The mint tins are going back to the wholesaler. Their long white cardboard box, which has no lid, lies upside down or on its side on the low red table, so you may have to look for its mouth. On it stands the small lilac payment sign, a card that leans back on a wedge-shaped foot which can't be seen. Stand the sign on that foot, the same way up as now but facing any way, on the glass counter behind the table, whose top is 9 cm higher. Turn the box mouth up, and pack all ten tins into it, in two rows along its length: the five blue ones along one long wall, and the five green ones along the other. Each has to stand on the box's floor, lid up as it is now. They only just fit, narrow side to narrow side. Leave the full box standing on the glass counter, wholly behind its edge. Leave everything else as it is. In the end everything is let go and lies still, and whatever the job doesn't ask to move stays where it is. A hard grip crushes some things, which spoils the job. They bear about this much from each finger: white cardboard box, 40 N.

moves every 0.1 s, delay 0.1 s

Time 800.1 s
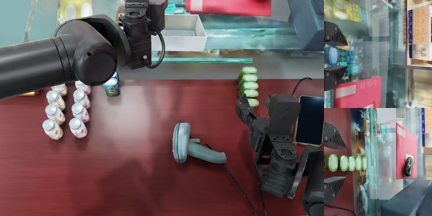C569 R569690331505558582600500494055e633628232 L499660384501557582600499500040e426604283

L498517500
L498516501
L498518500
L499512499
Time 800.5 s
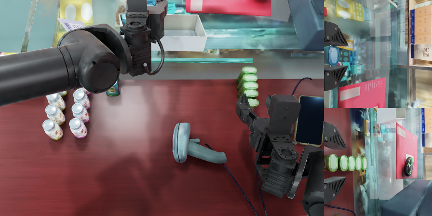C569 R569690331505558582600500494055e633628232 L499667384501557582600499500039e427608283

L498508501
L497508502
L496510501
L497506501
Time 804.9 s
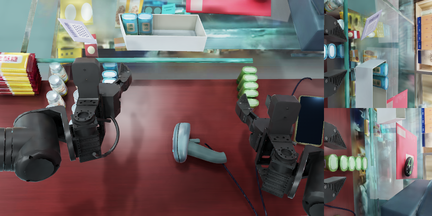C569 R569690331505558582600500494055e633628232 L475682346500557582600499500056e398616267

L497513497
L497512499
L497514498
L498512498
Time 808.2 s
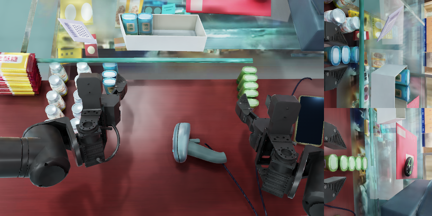C569 R569690331505558582600500494055e633628232 L474698348499557582600500502039e401624268

L500500500500500500492
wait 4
L501488498
L502477497
L506460500
L509450501
L517444506
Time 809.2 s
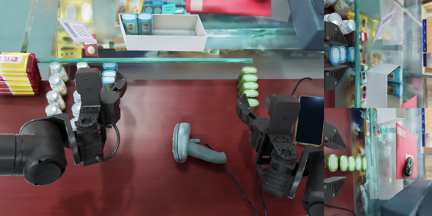C569 R569690331505558582600500494055e633628232 L475687347498559581600500502039e400618269

L522443511
L526447517
L528452520
L525462521502501500490
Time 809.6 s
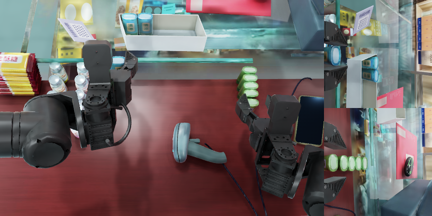C569 R569690331505558582600500494055e633628232 L485669351499559581600500502039e404610272

L522469522
L520476522
L521477523
L521480524
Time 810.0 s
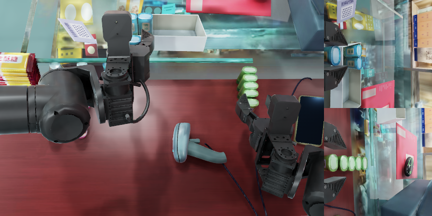C569 R569690331505558582600500494055e633628232 L494660359499558581600500501039e412604277

L520482526
L519486527501501500490
L518488529e524490508
L515491528
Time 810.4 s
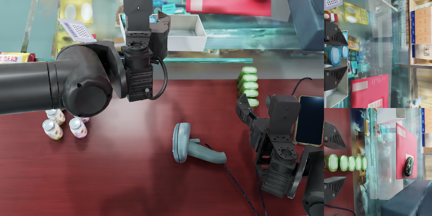C569 R569690331505558582600500494055e633628232 L502655370501558581600499499039e422602281

L511493524
L507497519
L504497511
L504499509
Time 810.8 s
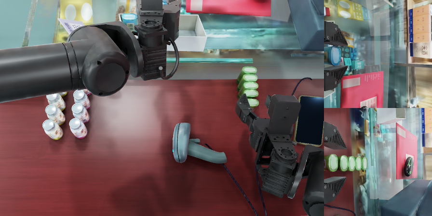C569 R569690331505558582600500494055e633628232 L506654377500557582600500500039e429600283

L504500510
L504500510
L503500508
L503500507
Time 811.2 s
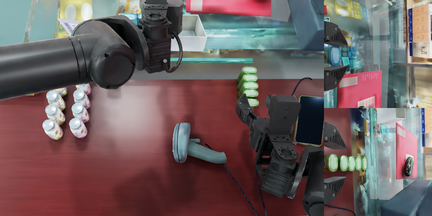C569 R569690331505558582600500494055e633628232 L508654380500557582600500500039e432601284

L502500507
L502500507
L502500506
L502500504
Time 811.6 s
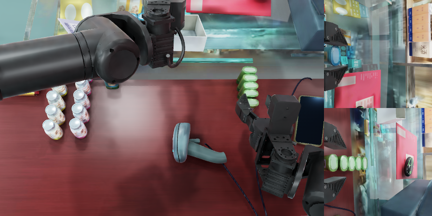C569 R569690331505558582600500494055e633628232 L509654383500557582600500500039e434601284

L500500502
hold
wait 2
L499506500
L499513499
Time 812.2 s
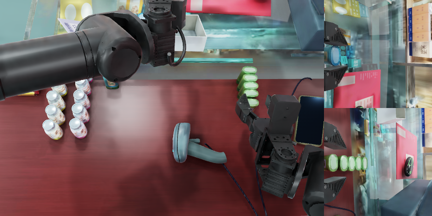C569 R569690331505558582600500494055e633628232 L509655383500557582600500500039e435602285

L499522498
L500526499
L500518499
L499515500
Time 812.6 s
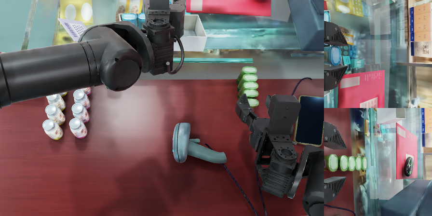C569 R569690331505558582600500494055e633628232 L509664383500558582600500500039e435606285

L499513502
L499516501
L500509500e499511500
L499506501e498510500
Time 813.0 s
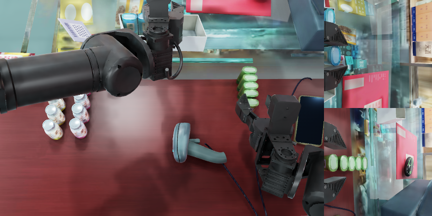C569 R569690331505558582600500494055e633628232 L509668383500557582600501499039e436609285

L498506502
L497506503
L498503502
L498503502
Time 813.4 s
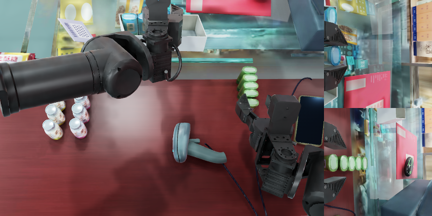C569 R569690331505558582600500494055e633628232 L509671383500558582600500500039e436611285

L497504503
L496505503
L497504502
L498502502
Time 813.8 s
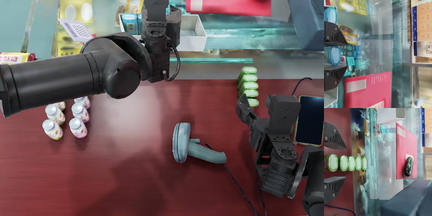C569 R569690331505558582600500494055e633628232 L508672384500558582600500499039e436612285

hold
hold
hold
hold
L500500500500500500518
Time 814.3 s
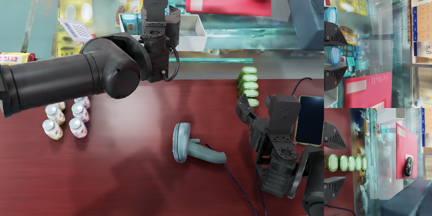C569 R569690331505558582600500494055e633628232 L507673384500557582600500500039e436612285

L500500500500500500518
L500500500500500500514
L500500500500500500506
hold
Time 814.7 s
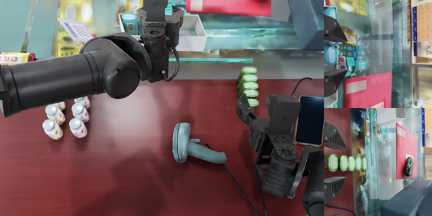C569 R569690331505558582600500494055e633628232 L507673384500557582600500500055e435612285

hold
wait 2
L496492492
L493484483
L488483477
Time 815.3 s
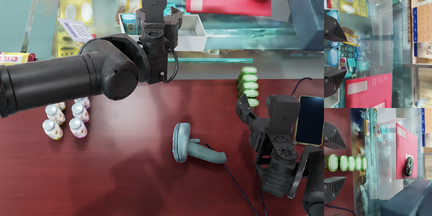C569 R569690331505558582600500494055e633628232 L505671381499558582600501500056e432611284

L485485474
L481492473
L480495473
L479501473
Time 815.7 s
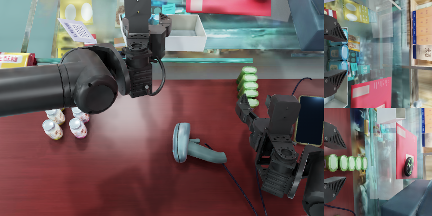C569 R569690331505558582600500494055e633628232 L497667371500557582600500500056e420609281

L478504474
L477508475
L477510475
L477514476
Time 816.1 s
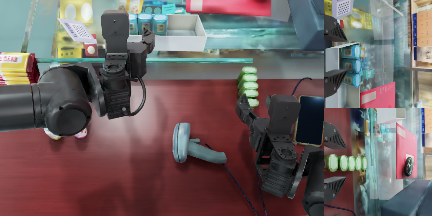C569 R569690331505558582600500494055e633628232 L487669362500557582600500500056e409610275

L478518477
L479522479
L480525481
L484528485
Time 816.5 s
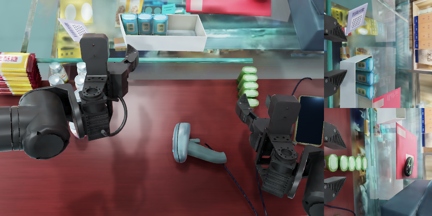C569 R569690331505558582600500494055e633628232 L478676354500557582600500500056e401613270

L488526490
L491521492
L494512495
L497511498
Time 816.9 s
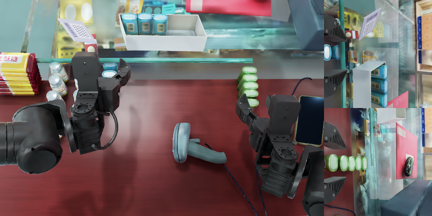C569 R569690331505558582600500494055e633628232 L474684351500557582600500500056e398617268

L499511500
L498513499
L499510499
L499508499
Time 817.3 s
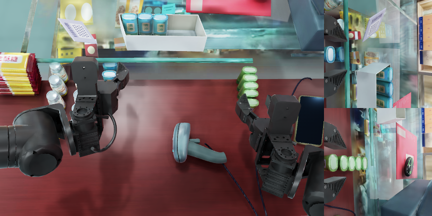C569 R569690331505558582600500494055e633628232 L474688351500557582600500500056e398619267

L499507499
L499507499
L499508500
L500506500
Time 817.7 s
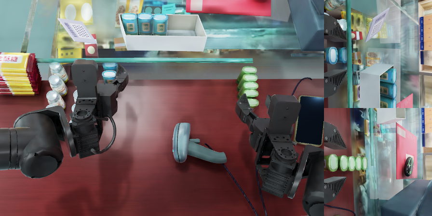C569 R569690331505558582600500494055e633628232 L473690351500557582600500500056e399620267

L500503499
hold
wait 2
L500506502
L500511504
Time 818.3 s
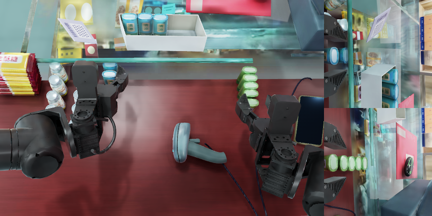C569 R569690331505558582600500494055e633628232 L473692351500557582600500500056e399621268

L500512505500499500500
L500507503
L500506502
L500505503
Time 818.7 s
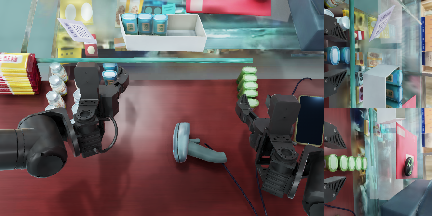C569 R569690331505558582600500494055e633628232 L473695353500557582600500501056e401623268

L500507503
L500506502500499500500
L500507502
L501506502
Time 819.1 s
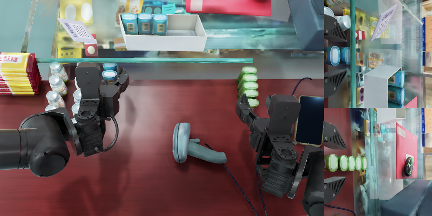C569 R569690331505558582600500494055e633628232 L473698354499557582600500501056e402624269

L500503502500500500474
L500501501500500500474
L500500500500500500481
L501500500500500500492
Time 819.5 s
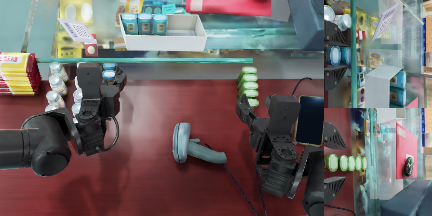C569 R569690331505558582600500494055e633628232 L473698354499557582600500501040e402624269

L501500500499500500492
L500500500499500500492
hold
hold
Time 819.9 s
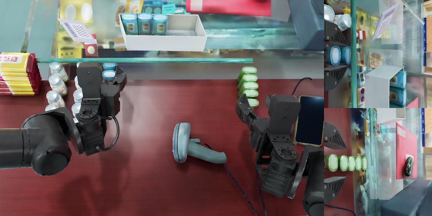C569 R569690331505558582600500494055e633628232 L473698354499558582600500501040e402624269

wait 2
L501487498
L503475496
L510458498
L514448500
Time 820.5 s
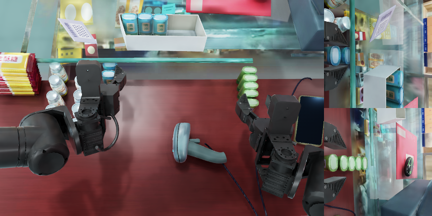C569 R569690331505558582600500494055e633628232 L474692352498559581600501502040e402620270

L523442504
L528442507
L534449511503501499490
L534456514
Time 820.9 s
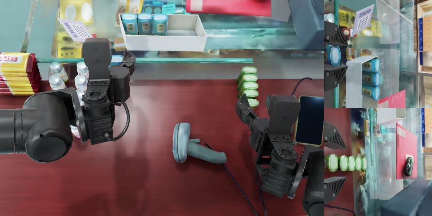C569 R569690331505558582600500494055e633628232 L484671354499558581600500502040e405611273

L531467515
L528471517501501500490
L526477517
L526477519
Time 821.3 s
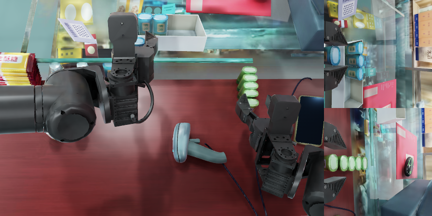C569 R569690331505558582600500494055e633628232 L496661359499559581600500501040e415606278

L527481520
L526483522
L525486524
L525488526
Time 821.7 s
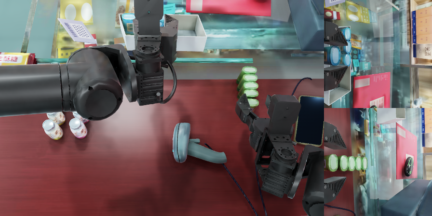C569 R569690331505558582600500494055e633628232 L507656367500559581600500500040e426603282

L522491525e528493506
L517493522501500499490e523495504
L511495519
L505498512
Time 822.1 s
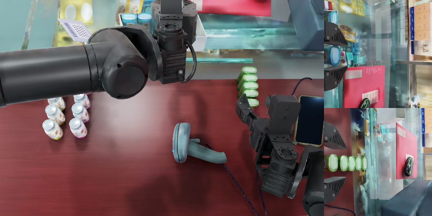C569 R569690331505558582600500494055e633628232 L515654376500558581600499500040e435602285

L505499509
L506501510
L506501510
L504501508
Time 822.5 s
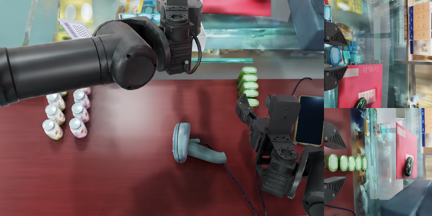C569 R569690331505558582600500494055e633628232 L517654379501558582600499500040e439602285

L503501507
L503501506
L503501506e504508501
L503501506e504509501
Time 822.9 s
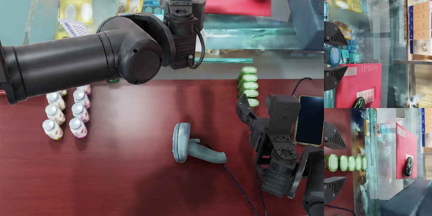C569 R569690331505558582600500494055e633628232 L518654382500558582600500500040e442603285

L503500504
L502498502
L501498501
hold
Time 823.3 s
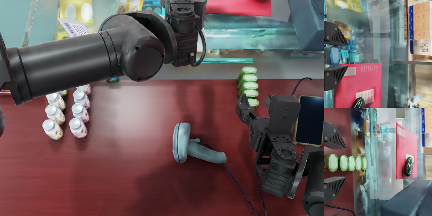C569 R569690331505558582600500494055e633628232 L519654383500558582600500500040e443605286

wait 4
L501507501
L501513502
L500523501
L499527500
L499521499
